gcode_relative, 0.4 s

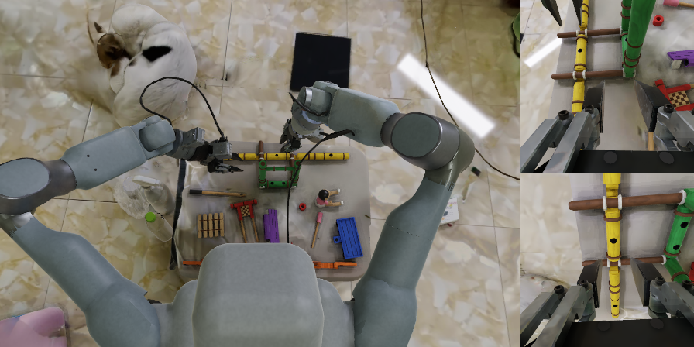R 534 -80 90, 1 31 -95, -100 1 -1, 31. L 462 46 122, 2 -69 -73, -100 2 -5, 30. Camera -4 -2 1285, 35 -1 -94, -1 -100 0

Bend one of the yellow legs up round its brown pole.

T1 G91 G1 X1.4 Y-0.6 Z-37.2 A1.5 B0.1 C0.1 S31.7
T2 G91 G1 X45.0 Y82.8 Z-56.2 A2.4 B-4.3 C-0.2 S31.4
